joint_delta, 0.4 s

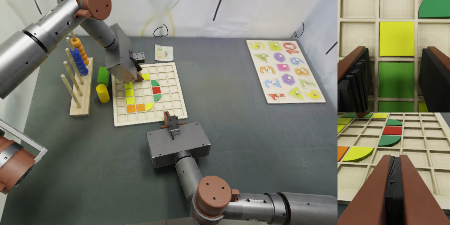R joints -55 111 19 -58 -41 72 85, 466 98 28, 92 16 -37, 17 -99 0, 0. L joints -136 -84 123 -57 -48 77 50, 628 180 26, 4 -43 -90, -99 -10 0, 31. Camera 205 163 564, 46 -12 -88, -8 -99 9

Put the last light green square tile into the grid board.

L486509500459494538470499
